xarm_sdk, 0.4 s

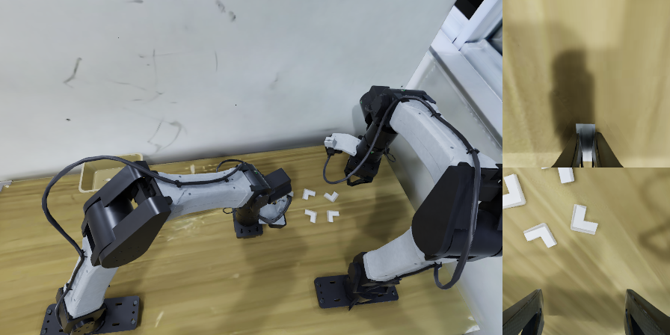R 260 -341 139, -2 0 -100, 84 -54 -2, 56. L 181 -51 13, 0 0 -100, -100 -5 0, 10. Camera -79 3 729, 54 -11 -84, -10 -99 6
right.set_servo_cartesian([259.8, -340.7, 139.1, -178.9, 0.8, 57.5])
right.set_gripper_position(481)
left.set_servo_cartesian([180.7, -51.5, 13.0, 180.0, 0.2, -87.3])
left.set_gripper_position(86)

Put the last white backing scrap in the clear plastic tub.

right.set_servo_cartesian([259.8, -340.6, 139.1, -178.9, 0.8, 57.6])
right.set_gripper_position(483)
left.set_servo_cartesian([183.0, -50.1, 31.3, 179.8, 1.3, -87.3])
left.set_gripper_position(51)
